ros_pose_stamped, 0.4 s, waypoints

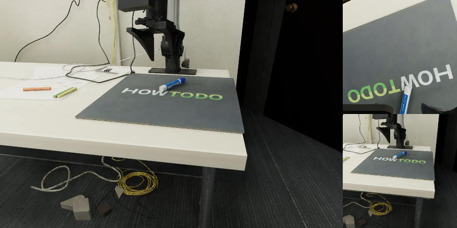R 257 21 117, 30 0 -95, -32 -94 -10, 74. Camera 882 166 253, -88 -17 -45, -19 98 -1
pose: {position: {x: 0.2572, y: 0.0213, z: 0.1168}, orientation: {x: -0.974, y: 0.168, z: -0.150, w: 0.025}}
gripper: {position: 0.0740}

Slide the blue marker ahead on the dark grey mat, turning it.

pose: {position: {x: 0.1941, y: 0.0319, z: 0.0775}, orientation: {x: -0.965, y: 0.260, z: 0.013, w: -0.003}}
